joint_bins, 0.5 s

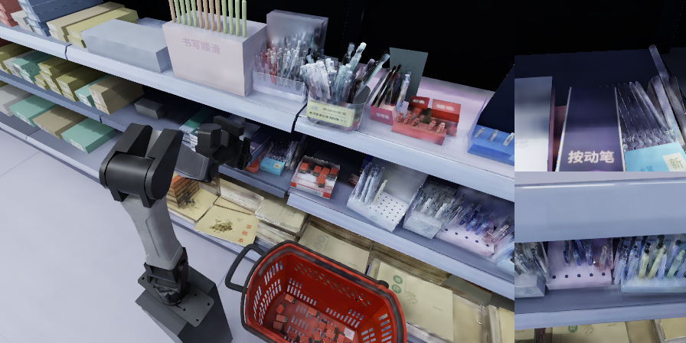R joints 0 72 72 -40 1 0, 341 -313 811, 76 -3 -65, -2 -100 2, 73. L joints 18 97 40 36 20 8, 432 387 653, 93 -6 -35, -6 -100 0, 43. Camera -102 -9 1287, 57 37 -73, 53 -85 -1

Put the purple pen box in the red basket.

128 128 128 128 128 128 253 145 72 89 104 155 143 111
